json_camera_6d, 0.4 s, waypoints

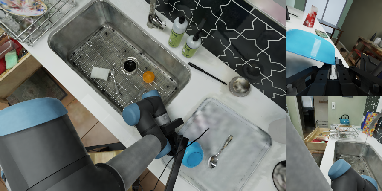R 146 262 710, 40 91 -4, -81 34 -47, 7. Camera 1055, 0 -22 -98
{"arm": {"position": [0.146, 0.262, 0.710], "rotation": [0.419, -0.221, -0.881, -0.814, 0.339, -0.472], "gripper": 0.007}}

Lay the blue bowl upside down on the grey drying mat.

{"arm": {"position": [0.148, 0.269, 0.714], "rotation": [0.405, -0.233, -0.884, -0.819, 0.337, -0.464], "gripper": 0.000}}
